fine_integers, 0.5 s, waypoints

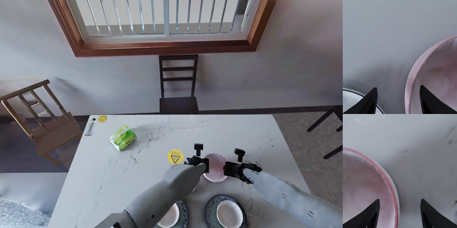R 490 -243 68, 44 10 -89, -17 -97 -19, 51. L 515 -90 66, 39 -23 -89, -16 -97 19, 51. Base. Camera 157 60 941, 63 0 -78, 0 -100 0
48953,-24250,6803,-28987,3146,-6488,5129,51514,-8996,6573,28541,-1672,6125,5097,0,0,0

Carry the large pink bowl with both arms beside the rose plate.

49570,-24191,7209,-28900,3186,-6694,5211,51457,-9428,6712,28498,-1702,6143,5234,-4,0,3
